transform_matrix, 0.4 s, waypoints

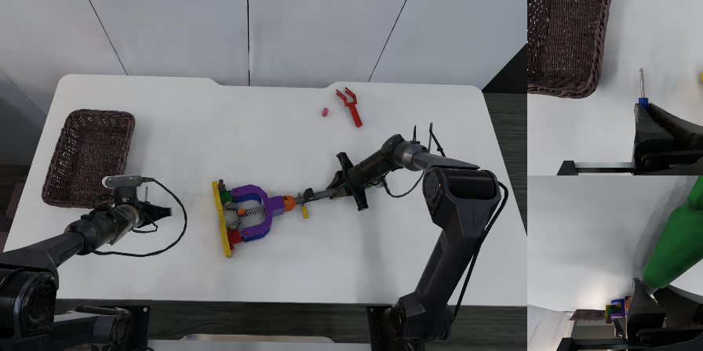R 338 -209 21, -12 52 -84, -97 -26 -2, 21. L 264 292 76, 41 3 -91, 9 -100 0, 13. Camera -9 15 903, 41 -3 -91, -1 -100 3
right matrix: 0.229 -0.966 -0.121 0.338 -0.813 -0.259 0.522 -0.209 -0.535 -0.021 -0.844 0.021; gripper: 0.021
left matrix: 0.906 0.090 0.413 0.264 0.083 -0.996 0.034 0.292 0.414 0.004 -0.910 0.076; gripper: 0.013

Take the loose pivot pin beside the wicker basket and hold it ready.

right matrix: 0.231 -0.965 -0.121 0.338 -0.813 -0.260 0.522 -0.209 -0.535 -0.022 -0.845 0.021; gripper: 0.000
left matrix: 0.903 0.088 0.422 0.265 0.082 -0.996 0.031 0.292 0.423 0.007 -0.906 0.078; gripper: 0.000
